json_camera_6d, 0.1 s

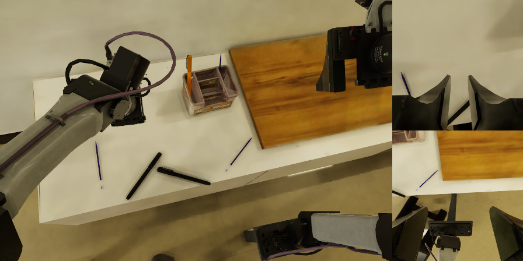R 278 -94 523, -18 -12 98, 98 -14 17, 87. L -161 -34 694, -7 -10 99, 99 -12 6, 24. Camera 737, 10 -35 -93
{"right": {"position": [0.278, -0.094, 0.523], "rotation": [-0.113, -0.983, -0.144, 0.976, -0.137, 0.167], "gripper": 0.087}, "left": {"position": [-0.161, -0.034, 0.694], "rotation": [-0.109, -0.988, -0.106, 0.992, -0.115, 0.055], "gripper": 0.024}}

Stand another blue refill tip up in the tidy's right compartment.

{"right": {"position": [0.278, -0.094, 0.523], "rotation": [-0.113, -0.983, -0.144, 0.976, -0.137, 0.167], "gripper": 0.087}, "left": {"position": [-0.226, 0.004, 0.678], "rotation": [-0.168, -0.978, 0.126, 0.984, -0.159, 0.077], "gripper": 0.024}}
